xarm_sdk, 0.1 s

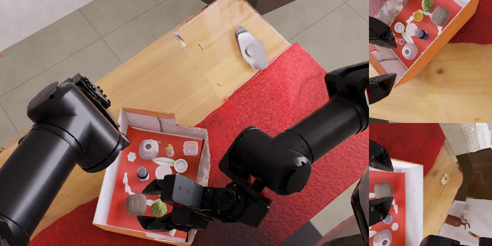R 345 180 147, 55 52 -65, 69 -72 1, 46. L 511 134 165, 5 -22 -97, 100 -2 5, 45. Camera 167 202 970, 31 -23 -92, -59 -81 0
right.set_servo_cartesian([344.9, 180.2, 147.4, 178.9, -49.1, 44.7])
right.set_gripper_position(419)
left.set_servo_cartesian([511.2, 133.9, 165.2, 177.0, 12.6, 88.2])
left.set_gripper_position(409)

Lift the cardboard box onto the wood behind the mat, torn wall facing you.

right.set_servo_cartesian([351.3, 162.0, 149.6, 179.4, -49.3, 44.5])
right.set_gripper_position(417)
left.set_servo_cartesian([495.7, 157.3, 170.1, 176.5, 13.1, 95.0])
left.set_gripper_position(418)
